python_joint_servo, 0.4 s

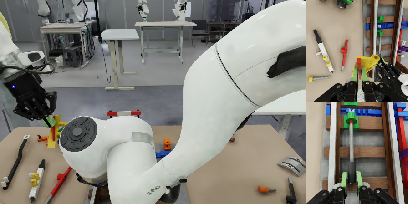R joints 35 18 24 -117 -55 139 96, 400 109 43, 52 2 -86, 6 -100 1, 16. L joints -59 -29 47 -131 3 121 -17, 472 282 213, 7 -35 -93, 8 -93 35, 5. Camera -108 -34 557, 90 1 -43, 1 -100 -1
right.servo_j([0.604, 0.322, 0.419, -2.042, -0.961, 2.433, 1.674])
right.gripper.move(0.016)
left.servo_j([-1.033, -0.515, 0.823, -2.294, 0.046, 2.105, -0.302])
left.gripper.move(0.005)

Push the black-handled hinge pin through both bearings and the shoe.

right.servo_j([0.603, 0.322, 0.420, -2.041, -0.960, 2.433, 1.673])
right.gripper.move(0.000)
left.servo_j([-1.222, -0.091, 1.025, -2.009, -0.255, 1.908, -0.208])
left.gripper.move(0.000)
